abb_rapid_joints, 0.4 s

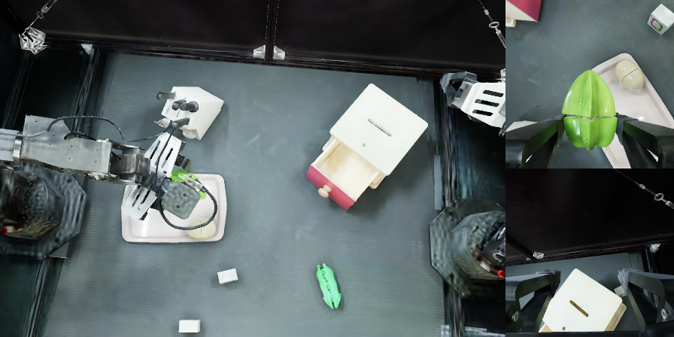R joints -40 -49 42 -31 55 65, 227 -329 297, 74 22 -63, 3 -95 -30, 63. L joints 5 -16 38 7 45 28, 55 144 150, 11 -38 -92, -87 41 -27, 49. Camera -151 -3 911, 31 2 -95, 9 -100 1
T_ROB_R: MoveAbsJ [-40.0,-49.3,42.3,-30.6,55.4,65.2], vmax, fine, tool0;
T_ROB_R: g_MoveTo 62.6;
T_ROB_L: MoveAbsJ [5.3,-16.1,38.5,6.5,44.6,28.3], vmax, fine, tool0;
T_ROB_L: g_MoveTo 49.1;

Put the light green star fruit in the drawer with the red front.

T_ROB_L: MoveAbsJ [4.3,-0.7,19.1,15.7,47.0,51.6], vmax, fine, tool0;
T_ROB_L: g_MoveTo 44.6;
